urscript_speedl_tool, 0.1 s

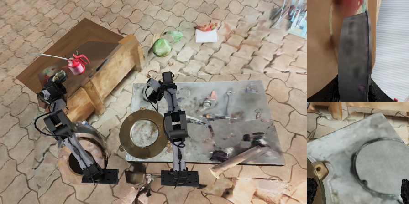R -103 1036 622, -61 72 34, 50 2 86, 93. L -746 1013 726, -41 36 84, -16 -93 32, 28. Camera 1158, -8 88 47, 100 9 0

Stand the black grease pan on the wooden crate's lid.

speedl(in_tool([0.000, 0.000, 0.000, 0.00, 0.00, 0.00]), a=5) # right
rq_move(1) # right
speedl(in_tool([0.000, 0.000, 0.000, 0.00, 0.00, 0.00]), a=5) # left
rq_move(255) # left
